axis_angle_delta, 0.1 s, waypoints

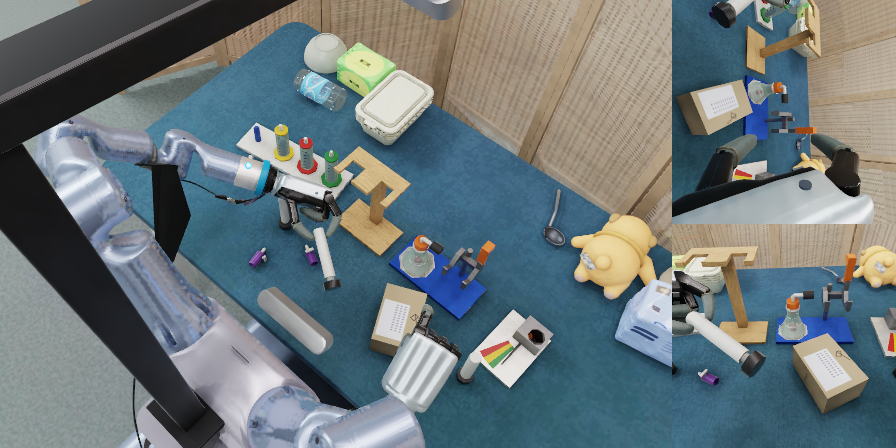R 253 -150 250, 74 44 -51, 57 -1 82, 55, tips 4 62 133, 5 137 141, -7 87 84, -25 86 81, -44 91 80. L 295 105 175, -52 -81 -26, 85 -51 -11, 19, tips -1 72 135, 1 116 142, 11 83 87, 29 84 82, 48 90 80. Camera -112 -302 1196, 38 34 -86, 67 -74 0

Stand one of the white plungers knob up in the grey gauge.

right position: 0.1 0.1 0.0; rotation: 0.34 -0.94 0.00 0.2; gripper: 5.3; thumb: 0.0 0.0 0.0; index: 0.0 0.0 0.0; ring: 0.0 0.0 0.0
left position: 0.8 -4.9 0.7; rotation: -0.72 0.69 0.07 9.4; gripper: 0.0; thumb: 0.0 0.0 0.0; index: 0.0 0.0 0.0; little: 0.0 0.0 0.0
